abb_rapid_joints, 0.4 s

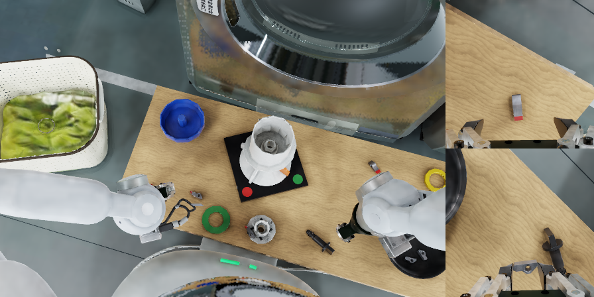R joints 41 52 -120 109 -69 29 -20, 330 -216 206, 0 1 -100, -70 72 1, 27. L joints 7 -31 78 -116 57 23 64, 307 263 173, 30 17 -94, -49 87 0, 80. Camera 105 22 1264, 31 8 -95, 26 -97 0
T_ROB_R: MoveAbsJ [40.9,52.2,-120.3,109.1,-69.1,28.9,-20.2], vmax, fine, tool0;
T_ROB_R: g_MoveTo 27.3;
T_ROB_L: MoveAbsJ [7.3,-30.6,78.2,-116.4,57.3,23.3,64.2], vmax, fine, tool0;
T_ROB_L: g_MoveTo 80.3;

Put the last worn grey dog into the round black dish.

T_ROB_R: MoveAbsJ [45.1,48.2,-127.7,107.3,-76.0,27.3,-12.5], vmax, fine, tool0;
T_ROB_R: g_MoveTo 23.7;
T_ROB_L: g_MoveTo 81.2;
